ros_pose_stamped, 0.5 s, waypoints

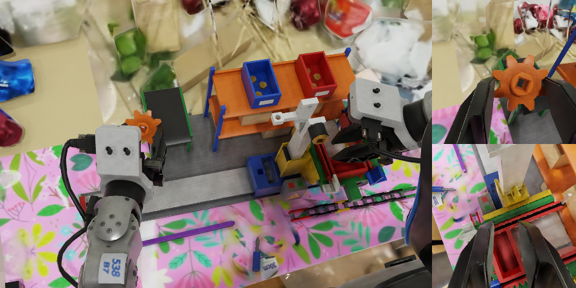R 240 -107 129, 20 59 -78, 92 -38 -5, 21. L 336 143 116, 89 -38 -26, -36 -92 14, 42. Camera 20 194 715, 40 -21 -89, -28 -95 10
right_pose: {position: {x: 0.2404, y: -0.1071, z: 0.1288}, orientation: {x: -0.789, y: -0.519, z: -0.262, w: 0.202}}
right_gripper: {position: 0.0206}
left_pose: {position: {x: 0.3358, y: 0.1434, z: 0.1160}, orientation: {x: 0.787, y: -0.105, z: 0.584, w: 0.165}}
left_gripper: {position: 0.0424}

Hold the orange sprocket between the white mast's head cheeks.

right_pose: {position: {x: 0.2265, y: -0.0910, z: 0.1335}, orientation: {x: -0.798, y: -0.469, z: -0.297, w: 0.233}}
right_gripper: {position: 0.0220}
left_pose: {position: {x: 0.3177, y: 0.1213, z: 0.1264}, orientation: {x: 0.752, y: -0.151, z: 0.614, w: 0.186}}
left_gripper: {position: 0.0233}
